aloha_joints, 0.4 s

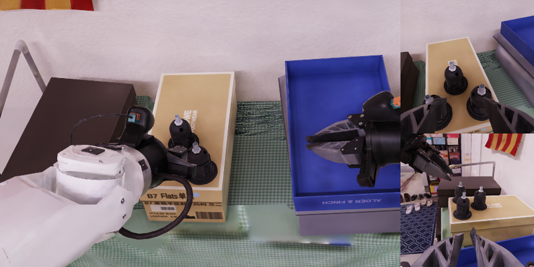R joints 7 -51 -15 -69 82 3 51, 552 -2 213, 17 93 -34, 98 -18 -1, 15. L joints -63 -45 69 -111 -136 14 20, 545 218 216, 75 -15 -65, -23 -97 -4, 46. Camera -2 3 957, 61 18 -78, 11 -98 -14
[-1.108, -0.779, 1.204, -1.944, -2.368, 0.248, 0.344, 0.53, 0.114, -0.889, -0.261, -1.205, 1.438, 0.056, 0.882, 0.17]

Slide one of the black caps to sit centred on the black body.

[-1.127, -0.803, 1.142, -2.214, -2.530, -0.090, 0.753, 0.52, 0.114, -0.889, -0.261, -1.205, 1.438, 0.056, 0.882, 0.17]
